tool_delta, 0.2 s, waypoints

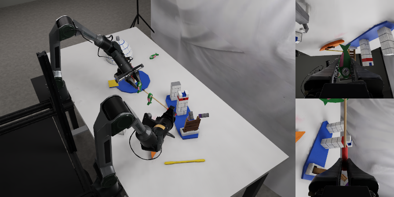R 100 849 798, 40 23 89, 26 -96 13, 11. L -53 869 1022, 57 58 -58, 75 -8 66, 25. Camera 1009, 0 69 73, 100 0 0

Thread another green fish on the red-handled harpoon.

R500500500500500500489 L487476507498498490489
